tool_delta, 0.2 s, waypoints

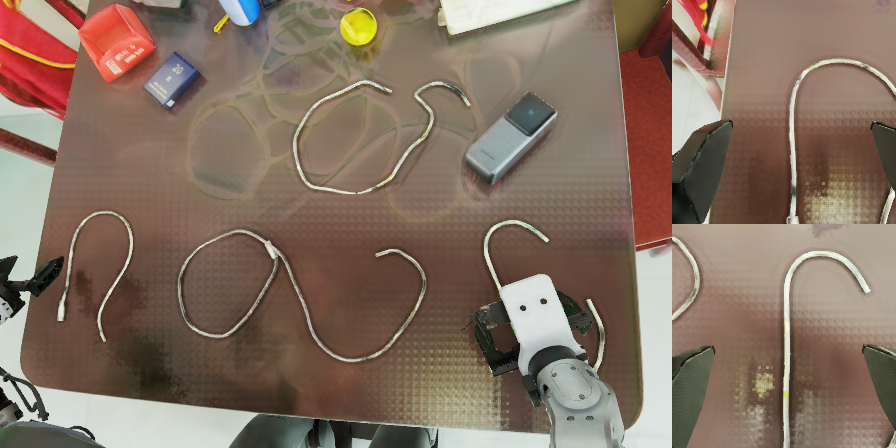R 77 636 51, -19 77 61, 96 1 29, 81. L -625 649 136, 5 66 75, 100 -2 -6, 81. Camera 727, -21 95 25, 98 22 0

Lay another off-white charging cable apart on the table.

R500500500500500500501 L502499497500501500501
